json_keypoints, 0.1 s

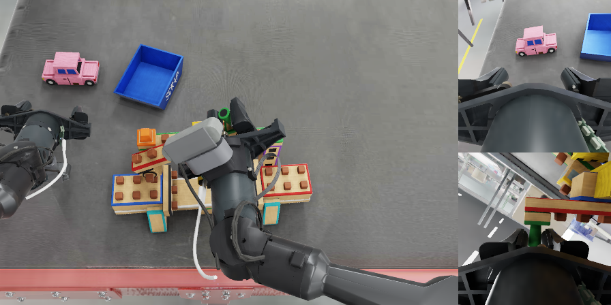R 344 -31 295, 98 2 -19, -13 83 -54, 18. L 474 301 116, 83 10 -55, -1 -98 -20, 75. Camera -6 -4 840, 46 -5 -88, -4 -100 3
{"right": {"points": [226.7, -34.0, 318.2, 346.8, -46.9, 305.3, 342.1, -15.4, 284.9]}, "left": {"points": [374.4, 289.2, 182.6, 472.9, 254.9, 106.5, 474.2, 348.0, 125.7]}}

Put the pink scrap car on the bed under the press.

{"right": {"points": [225.6, -30.3, 325.5, 346.6, -32.9, 317.1, 340.5, -3.3, 297.8]}, "left": {"points": [387.5, 295.8, 183.4, 487.9, 260.5, 110.7, 487.3, 353.4, 125.7]}}
